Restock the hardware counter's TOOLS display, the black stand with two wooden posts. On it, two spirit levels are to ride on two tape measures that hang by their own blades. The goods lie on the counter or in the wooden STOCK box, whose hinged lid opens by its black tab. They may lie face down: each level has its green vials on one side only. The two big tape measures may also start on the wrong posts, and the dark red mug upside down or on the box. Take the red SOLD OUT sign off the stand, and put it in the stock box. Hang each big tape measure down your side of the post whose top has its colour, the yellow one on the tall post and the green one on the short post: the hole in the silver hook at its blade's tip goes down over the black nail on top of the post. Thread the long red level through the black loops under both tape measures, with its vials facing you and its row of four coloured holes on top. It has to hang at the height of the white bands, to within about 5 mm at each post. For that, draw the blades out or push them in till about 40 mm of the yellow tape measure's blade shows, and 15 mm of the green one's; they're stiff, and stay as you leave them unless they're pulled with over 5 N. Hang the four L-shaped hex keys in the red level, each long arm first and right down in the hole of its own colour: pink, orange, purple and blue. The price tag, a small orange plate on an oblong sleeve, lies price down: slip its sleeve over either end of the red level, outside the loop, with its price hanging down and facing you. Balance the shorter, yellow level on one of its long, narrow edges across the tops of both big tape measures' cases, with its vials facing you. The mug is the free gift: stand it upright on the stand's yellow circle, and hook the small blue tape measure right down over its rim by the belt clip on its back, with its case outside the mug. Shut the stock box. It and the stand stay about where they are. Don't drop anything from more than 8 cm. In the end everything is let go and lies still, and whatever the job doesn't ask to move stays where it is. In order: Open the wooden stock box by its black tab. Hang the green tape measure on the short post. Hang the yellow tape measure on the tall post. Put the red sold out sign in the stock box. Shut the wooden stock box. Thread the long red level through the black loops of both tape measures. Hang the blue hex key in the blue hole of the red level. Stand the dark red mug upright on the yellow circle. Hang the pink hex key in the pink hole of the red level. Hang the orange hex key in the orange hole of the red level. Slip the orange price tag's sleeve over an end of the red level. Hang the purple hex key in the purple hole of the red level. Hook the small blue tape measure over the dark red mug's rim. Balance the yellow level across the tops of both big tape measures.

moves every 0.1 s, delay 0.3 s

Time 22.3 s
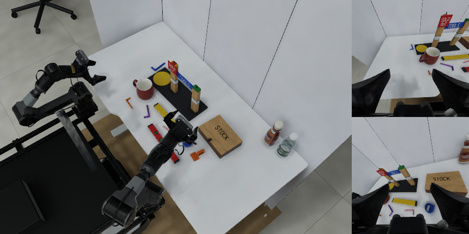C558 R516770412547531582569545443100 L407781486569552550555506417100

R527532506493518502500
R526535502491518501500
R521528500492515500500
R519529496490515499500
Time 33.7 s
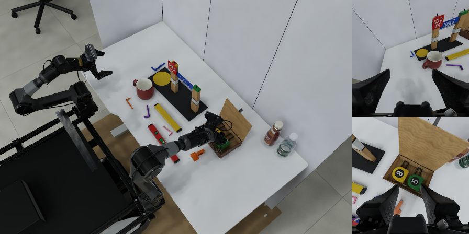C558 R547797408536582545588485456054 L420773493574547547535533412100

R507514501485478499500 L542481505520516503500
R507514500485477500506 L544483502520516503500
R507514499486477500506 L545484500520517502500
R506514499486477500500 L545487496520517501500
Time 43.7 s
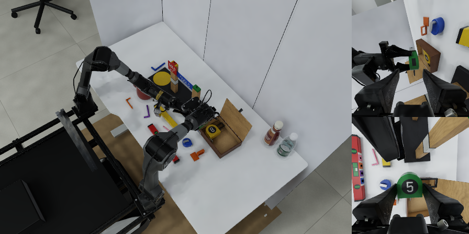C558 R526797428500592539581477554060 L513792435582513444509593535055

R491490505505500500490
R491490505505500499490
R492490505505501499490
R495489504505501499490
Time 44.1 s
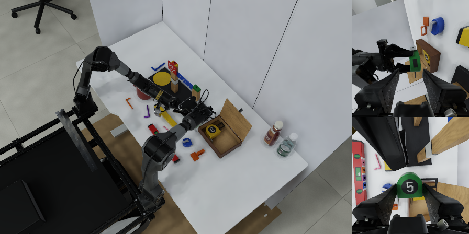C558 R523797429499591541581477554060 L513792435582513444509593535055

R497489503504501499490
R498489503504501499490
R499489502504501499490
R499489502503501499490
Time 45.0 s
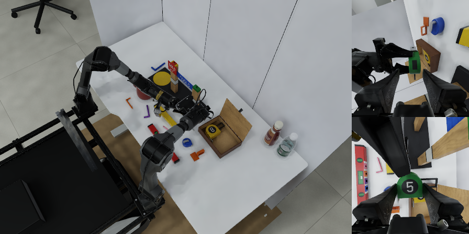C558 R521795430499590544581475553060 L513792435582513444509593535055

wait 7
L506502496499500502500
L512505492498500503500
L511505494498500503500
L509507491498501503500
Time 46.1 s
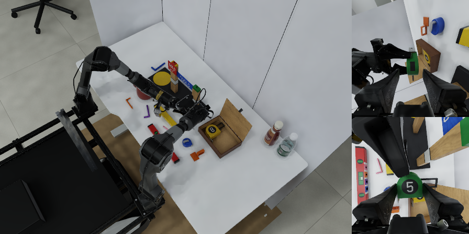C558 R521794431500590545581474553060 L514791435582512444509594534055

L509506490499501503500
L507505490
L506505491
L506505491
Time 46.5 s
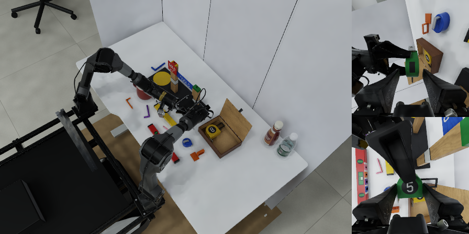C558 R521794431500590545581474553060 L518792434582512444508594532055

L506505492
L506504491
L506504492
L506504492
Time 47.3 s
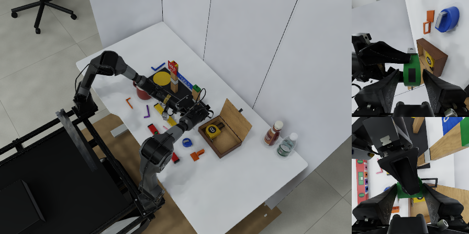C558 R521794431500590545581474553060 L522794430582512444508594532055

L500503496
L500503497500500502460
L499502497500500502460
L499501498500500501461
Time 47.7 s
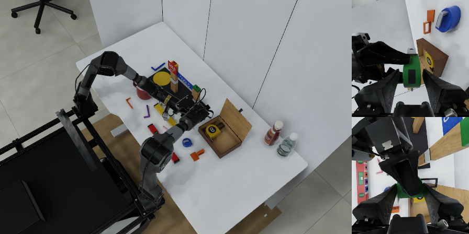C558 R521794431500590545581474553060 L522794430582513444507594532055

L500500499500500500471
L499500499500500500471
L500500499500500500471
hold
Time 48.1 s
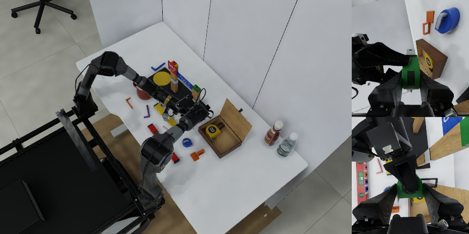C558 R521794431500590545581474553060 L522794430582514444507594532030

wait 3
R500500500500500500514
R500500500500500500513
R500500500500500500510
L500497501
L500496502
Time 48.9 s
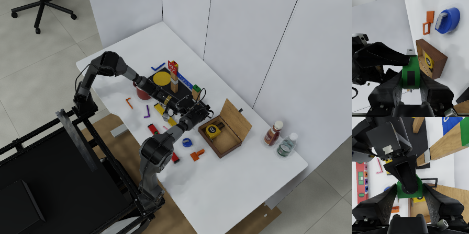C558 R521794431500589545581474553071 L522795429581515444505594533030

L500496502
R501489492 L500496502
R501476485 L500496502
R507476479497500500500 L500497502
R514483476494500500500 L500498502
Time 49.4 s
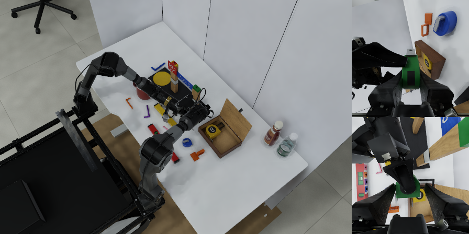C558 R521793431500589545581473552071 L522796429581515444505594533030

R521498475491500500500 L497497501495499506490
R525506476490501500500 L493497500491497513490
R526513479490500500500 L490496500487495518490
R525517482490500501500 L490497501487494520490
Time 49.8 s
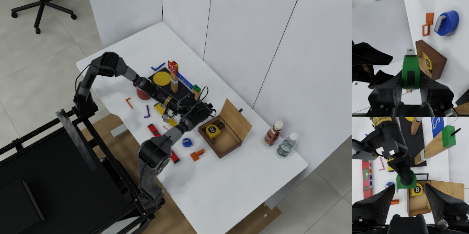C558 R525785425501590544581474552071 L522795429581514443505595531030

R522519487490500501500 L488498500487494520490
R519521492491500501500 L487498499487493520490
R515523497492500501500 L487498500486492520490
R513524500492500501500 L487498501486491519490
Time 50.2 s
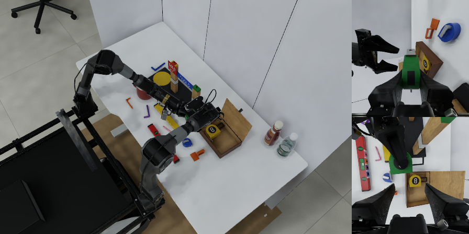C558 R533788421502593536582477552071 L520794431582522447484597516030

R512525503493500501500 L487497503486490519490
R512525505493500500500 L487497505487489518490
R512525507494500500500 L487496506487488517490
R512525507494501500500 L487497507487487517490
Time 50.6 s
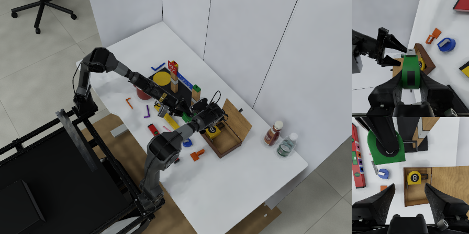C558 R537795421502595530582482554071 L516793432582530451464593497030

R512525507494501500500 L487496508487486516490
R512524507494501499500 L487496509487485515490
R512524508494500499500 L487495511487484514490
R512524507494500499500 L486495512486484513490
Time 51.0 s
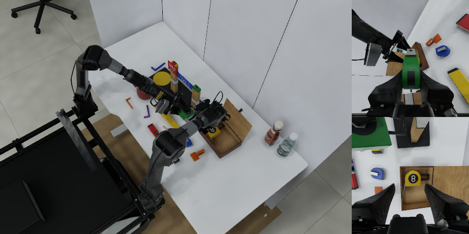C558 R540802423501597525583485554071 L512791435582538458450583477030

R509518504496500500500 L486494514486483512490
R506512501 L487493514486482511490
R503506499 L487492515487482510490
R502505498 L487492516487482509490
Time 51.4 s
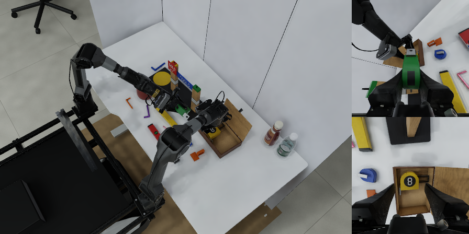C558 R543809426502598520583487554071 L507790438584543466445570455030

R502505498 L486492517486481508490
R502505498 L486491518486480508490
R501504499 L486491518485480507490
R501503499 L486490518485479506490
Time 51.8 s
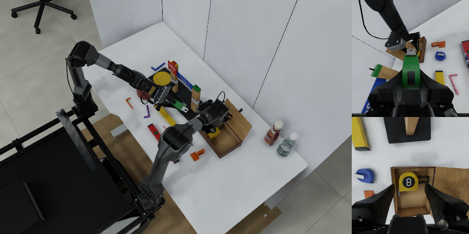C558 R544809426502598520583487554071 L502786444585547477452555432030

L487490518486479504490
L488490518487479503490
L491490517488479501490
L493490516488479499490
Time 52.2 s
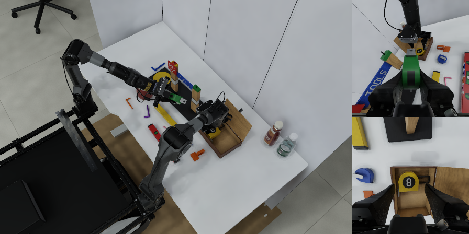C558 R544810426502598519583488555071 L498783449586549489467539414030

L496491513489478498490
L499491511490478497490
L503491509492477496490
L508490507493476494490
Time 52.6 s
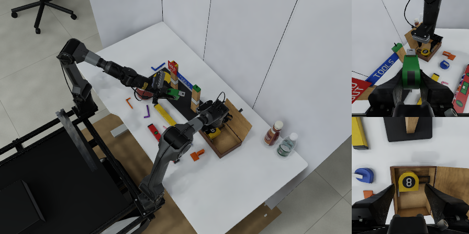C558 R544810426502598519583488555071 L496781452587549499484526405030

L512493504494475494490
L515495502495474494490
L517496499496474494490
L518495497497474494490
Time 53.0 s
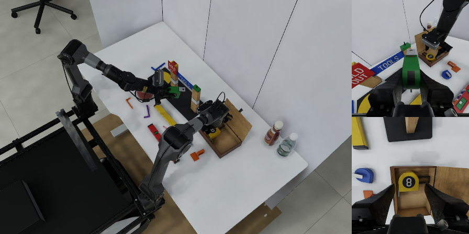C558 R544810426502598519583488555071 L498780451587546517512514402030

L518495496497474494490
L517496497497474494490
L510497500498481496490
L508498503499484496490
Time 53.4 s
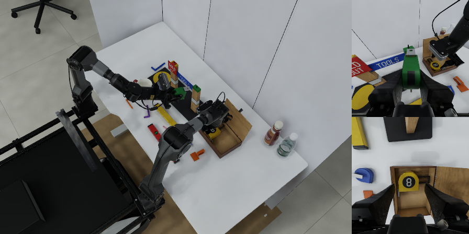C558 R544810426502598519583488555071 L504779448584543534534507406030

L508497504500486497490
L508497503501487497490
L506497505502491498490
L505498507502494498490
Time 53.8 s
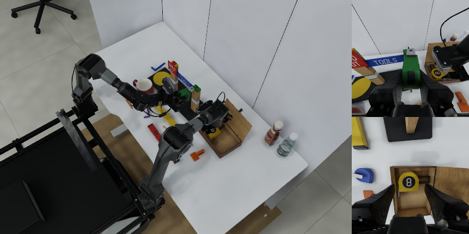C558 R544810426502598519583488555071 L508780447578542546550502414030

L505497509502496498490
L505497511503496498490
L505497511503496499490
L504496509503497499490
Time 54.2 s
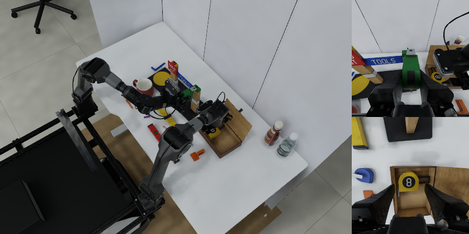C558 R544810426502598519583488555071 L510781446576542549554501416030

L502496506503497499490
L501496505503498499490
L501496505503498499490
L500496505503498499490
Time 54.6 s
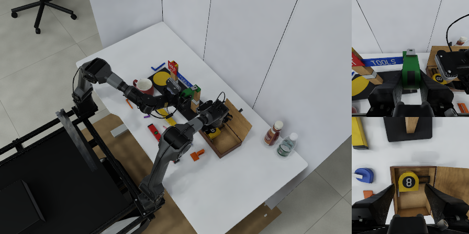C558 R544810426502598519583488555071 L512781448575542551556500417030

L500497505503498499490
L500497505502498499490
L500497504
L500498502
hold
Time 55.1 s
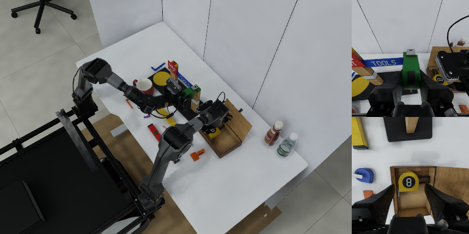C558 R544810426502598519583488555071 L512781449575541552556501417030

hold
hold
hold
L502501502
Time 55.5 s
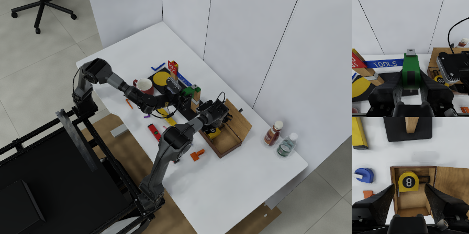C558 R544810426502598519583488555071 L512780449575540553557502418030

L504501504
L505501503
L506501504
L507501503
L506501501
L505504498
L503507497
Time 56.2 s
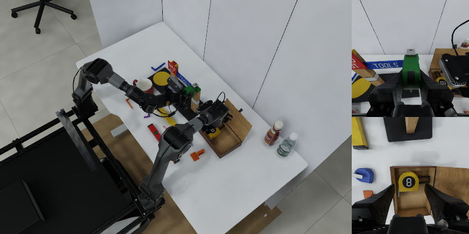C558 R544810426502598519583488555071 L513781452574540554559502419030

L503506497
L500500500500500500490
hold
hold
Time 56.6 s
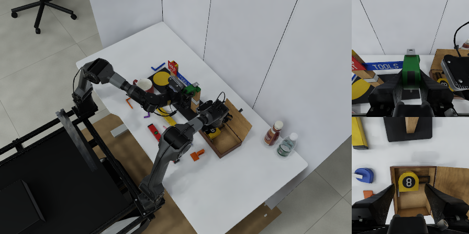C558 R544810426502598519583488555071 L514781452574540554559501419030

hold
L501501499
L502502498
L502502497
L503503495
L503503496
L502502496
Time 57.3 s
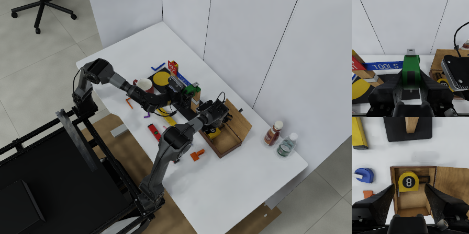C558 R544810426502598519583488555071 L514781452574540555559501420030

L502502497
L502502497
L502502497
L502502497
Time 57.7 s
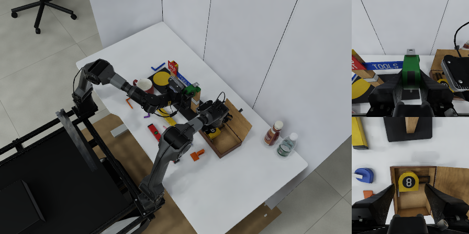C558 R544810426502598519583488555071 L514781452573540555560501420030

L502502497
L502502498
L501502498
L501501498
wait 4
L499499501
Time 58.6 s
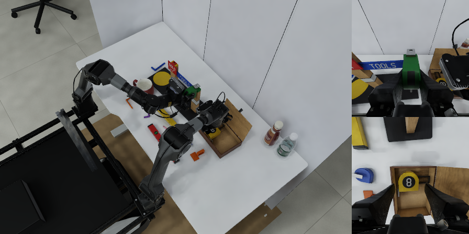C558 R544810426502598519583488555071 L515782451574540554558501419030

L499499500
L498499499
L498500499
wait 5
L498500501
L498502501
L498505500
L498507500
L499507500
L500507499
L500507499
L500506499
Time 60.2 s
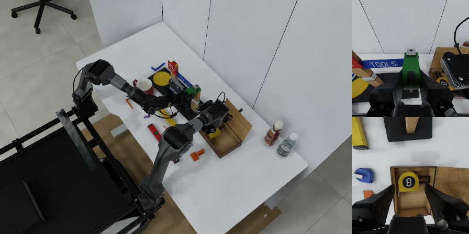C558 R544810426502598519583488555072 L514783451573541555559501419030

L500505499
L501504499
L501504499
L501503499
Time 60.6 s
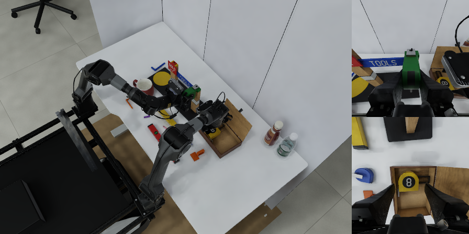C558 R544810426502598519583488555072 L514784451574540555559501419030

L501502500
L501501499
L501500499
L500505499
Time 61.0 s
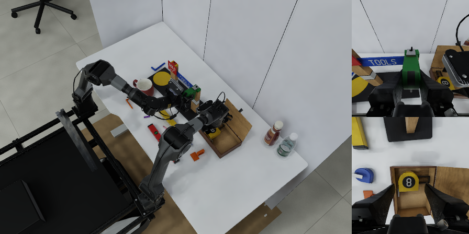C558 R544810426502598519583488555072 L514785451573540555559502420030

L500508499
L500510499
L500510499
L499512498500501502490
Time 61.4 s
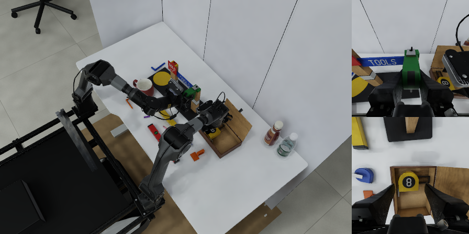C558 R544810426502598519583488555072 L514785451574539555559501419030

L499515498
L499517498500502502490
L499519497499502503490
L498518498499501503490
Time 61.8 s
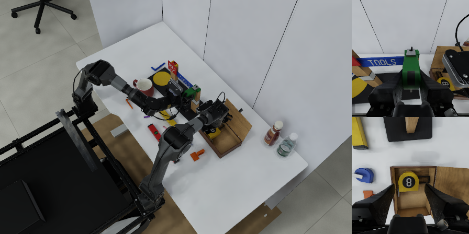C558 R544810426502598519583488555072 L514785452575537555559501419030

L498517498498501504490
L498517498498501504490
L498517498498500504490
L498517498498500504490
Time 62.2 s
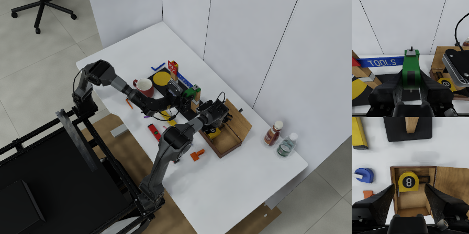C558 R544810426502598519583488555072 L514786452576535555558502419030

L498517498498501504490
L498516498498501504490
L498514498498500504490
L499510498498500503490
L499507498
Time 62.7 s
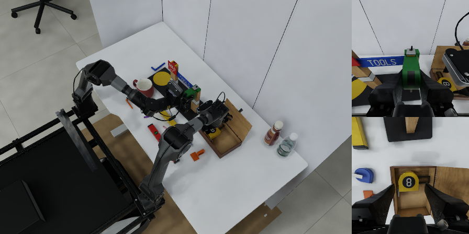C558 R544810426502598519583488555072 L514787452576536554558502418030

L500505499
L500503500
hold
hold
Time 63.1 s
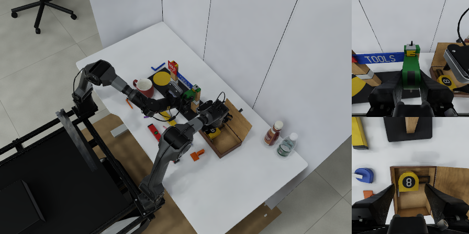C558 R544810426502598519583488555072 L514789451575539554558501418030

hold
hold
R500500500500500500494 L500500500501500500521
R500500500500500500494 L500500500501500500521
L500499500501500500517
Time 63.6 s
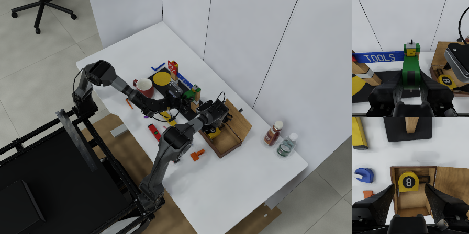C558 R544810426502598519583488555072 L514789451575539554558501419030

L501485502501500496500
L502479503501500495500
L502480502501499495500
L501484502501499496500
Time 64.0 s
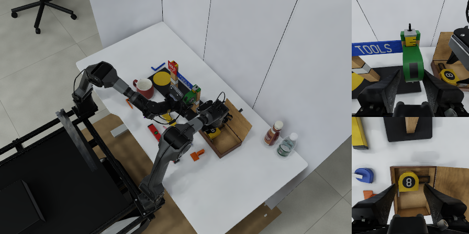C558 R544810426502598519583488555066 L513795451573543553557504418050

R500503500499501501500 L489482494501500497500
R500507501498502501500 L478480486
R500506500498502501500 L479485486
R500508500498503502500 L481493484503505502500
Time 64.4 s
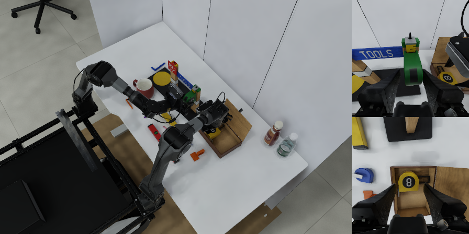C558 R544811426502598519583488555066 L512789450575540553557502418050

R500509500498502502500 L481500484505509504500
R500512500498502502500 L482505481508515506500
R500513500498501502500 L486506478510519507500
R500514500499501502500 L489507476511522507500
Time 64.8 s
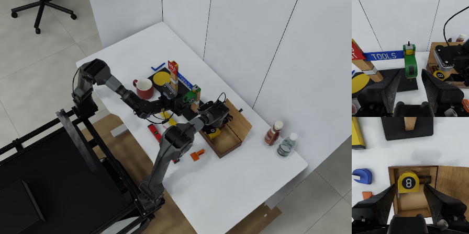C558 R544813426501599517584490553066 L506785445577538551554504416050

R500514500499501502500 L489508475511522508500
R500510500 L489508475511523508500
R499506499 L489508475511523508500
R498503499 L488508475511523507500
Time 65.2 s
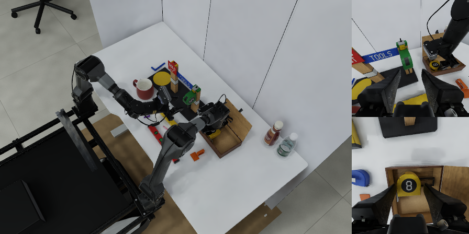C558 R545817426499599515585493553066 L502786439584539538534517407050

R498502499 L488508475511523507500
R498502499500500501460 L487508474511523507500
R498502499500500501460 L487508474511523508500
R498502500500500501460 L487508474511522508500
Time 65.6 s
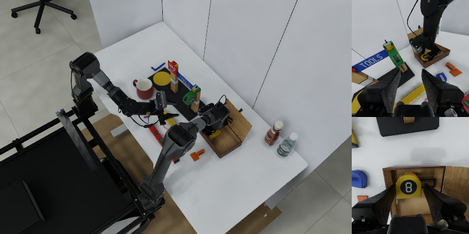C558 R545818426499599515585493552066 L498787433588542522509530405050

R498502500500500501460 L486509475510522508500
R499502500500500501460 L486510476510522508500
R499502499 L486511476510522508500
R498502500 L488511476510522507500
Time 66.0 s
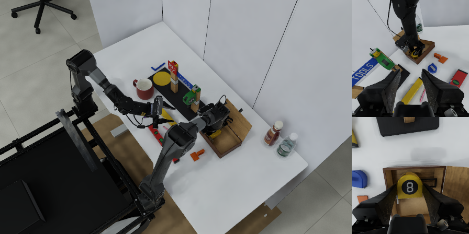C558 R545818426499599514585493553060 L495787426588547506483543411050

L489511477509522506500
R499502500 L490511479509522505500
L492511481509522504500
L495512482509521503500
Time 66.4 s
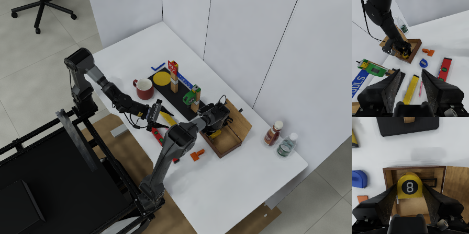C558 R545818426499599515585493553060 L491789418584553489457552426050

L497512484509520502500
L499512484509520501500
L501513484509520500500
L505514485508520498500
